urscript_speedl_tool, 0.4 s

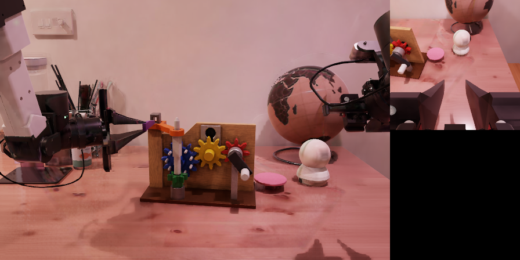R 276 136 579, 1 57 82, 100 0 -1, 31. L -115 170 734, 89 0 45, 0 100 0, 16. Camera 350, 0 23 97, 100 0 0

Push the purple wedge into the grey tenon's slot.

speedl(in_tool([0.000, 0.000, 0.000, 0.00, 0.00, 0.00]), a=5) # right
rq_move(163) # right
speedl(in_tool([-0.013, -0.007, 0.010, 0.00, -0.04, 0.00]), a=5) # left
rq_move(255) # left
